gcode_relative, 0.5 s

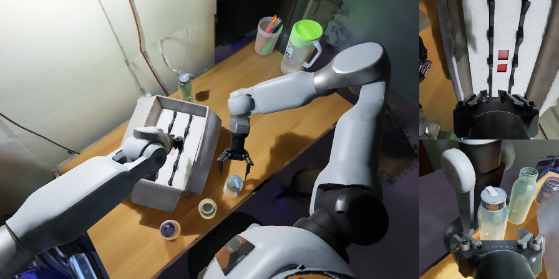R 240 -184 119, -53 54 -65, 71 70 1, 92. L 466 -96 242, 32 -41 -86, 80 60 1, 23. Camera 147 11 963, 30 -25 -92, -63 -77 0

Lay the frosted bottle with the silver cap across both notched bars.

T1 G91 G1 X-11.2 Y10.3 Z-13.7 A0.1 B0.1 C0.0 S91.5
T2 G91 G1 X-0.4 Y0.1 Z-0.1 A0.0 B0.0 C0.0 S23.8
